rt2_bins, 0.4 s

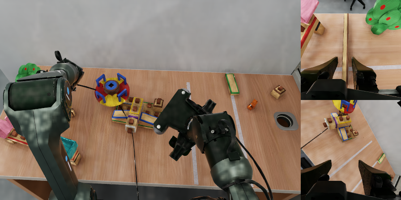R 202 -108 143, 46 11 -88, 77 -55 33, 73. L 313 324 33, -1 50 -87, 100 0 -2, 38. Camera -112 -31 712, 58 3 -81, 6 -100 0

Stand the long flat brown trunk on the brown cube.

0 128 128 128 128 128 128 69 128 131 123 128 128 128 159
